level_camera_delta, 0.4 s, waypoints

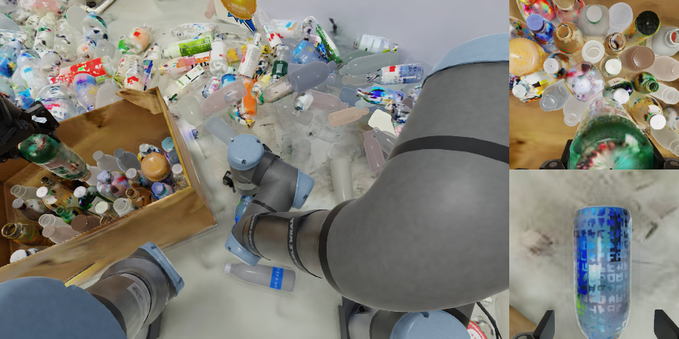R -22 846 260, 0 100 -1, 90 -1 -44, 87. L -462 564 282, 0 100 0, -73 0 -68, 64. Camera 961, 0 93 38, 100 0 0

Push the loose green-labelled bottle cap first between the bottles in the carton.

R501513498500501500501 L505507496500500500460
